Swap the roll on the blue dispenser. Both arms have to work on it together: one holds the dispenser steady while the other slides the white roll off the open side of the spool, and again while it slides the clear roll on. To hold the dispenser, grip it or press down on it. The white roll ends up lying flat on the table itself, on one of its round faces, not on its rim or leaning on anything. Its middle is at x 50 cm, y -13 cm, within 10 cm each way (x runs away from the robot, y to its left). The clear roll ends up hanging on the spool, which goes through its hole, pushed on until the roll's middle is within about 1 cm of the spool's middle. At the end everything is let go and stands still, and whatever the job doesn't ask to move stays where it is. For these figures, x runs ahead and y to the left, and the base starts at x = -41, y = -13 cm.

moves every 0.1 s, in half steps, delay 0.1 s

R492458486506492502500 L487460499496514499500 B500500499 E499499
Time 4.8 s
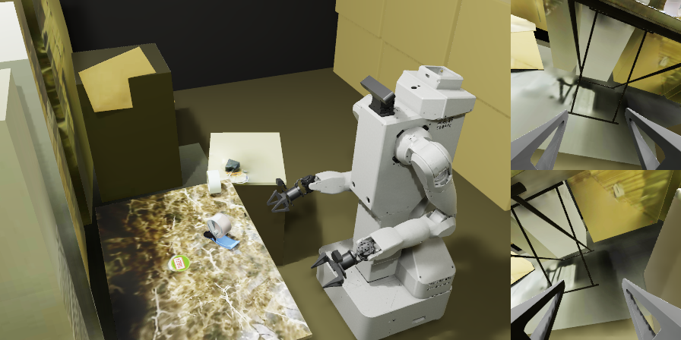C535 R521866708414539466477530593089e675852741 L563861592412534467457473586089e703852669 E500533

R486420469514484503500 L470420499494528498500
R478384464517480506500e425528574 L460388493489534500500e492528360
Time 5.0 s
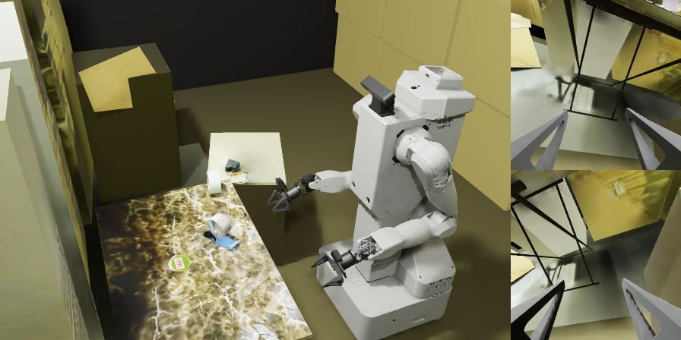C535 R521863707416541465476529593089e673853742 L563859594411537473462473589089e703853665 E500533

R474380460516478508500e407530580 L456378485486534503500e479526347
R478386464519476507500e394528575 L458384492485538499500e470520339
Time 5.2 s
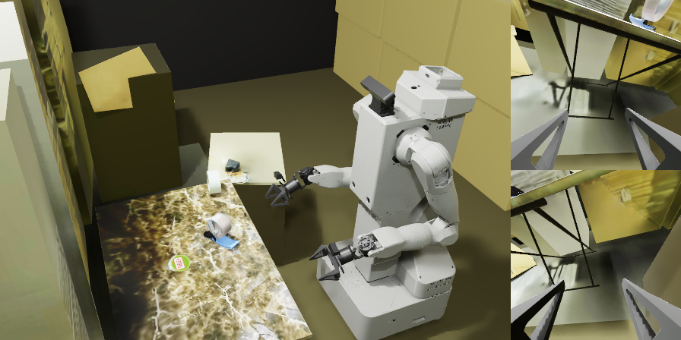C535 R519852703417541462470524592089e667855746 L559849593408535481471476593089e702855654 E500533

R475382465521476508500 L457376494486540497500e452514328
R474378462516478508500 L455364489485540499500e439504318
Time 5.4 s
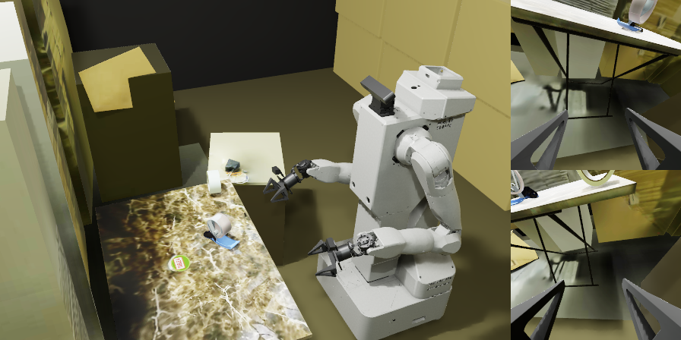C535 R517842700420543459462517591089e657858753 L557842593408537490481478596089e700857641 E500533

R476384461516480508500 L454362491485542501500e430490308
R477386455519478507500e260450712 L452372490485542499500e432470292
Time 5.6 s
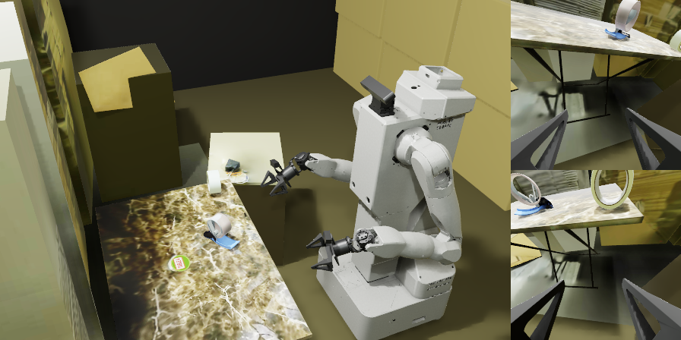C535 R515831696421542455457514589089e647859757 L553833593407538500492481598089e696857628 E500533

R478376446523472507500e218418722 L449378489485544499500e439442267
R478374428522470509500e210404700 L450398491486542497500e449424271
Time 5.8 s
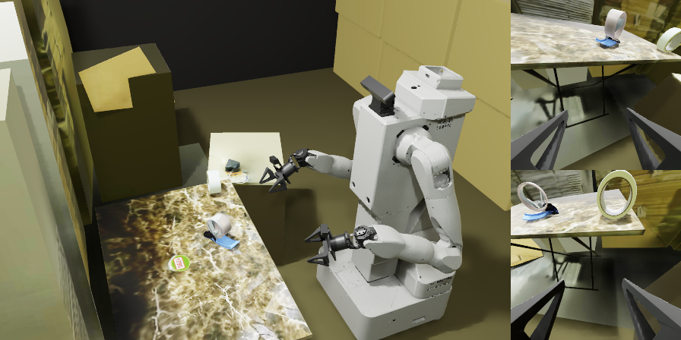C535 R514827694422542453454513588089e638859765 L550824593408538508502484599089e692856615 E500533

R476372416521470512500e211400664 L448412491486542497500e452410278
R479376409521470512500e219398630 L448422491487542495500e451398286
